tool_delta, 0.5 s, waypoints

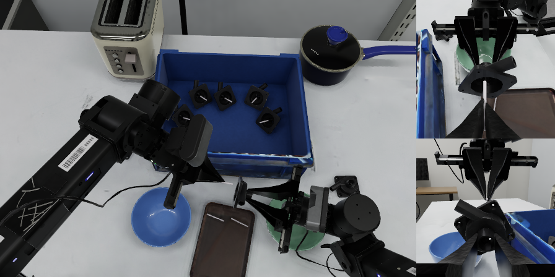R 84 619 183, -96 -9 27, 27 0 96, 17. L 14 581 204, 75 63 -22, -27 -1 -96, 2. Camera 776, 0 90 44, 100 0 0

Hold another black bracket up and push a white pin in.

R500500500499500560483 L486501508501473498498
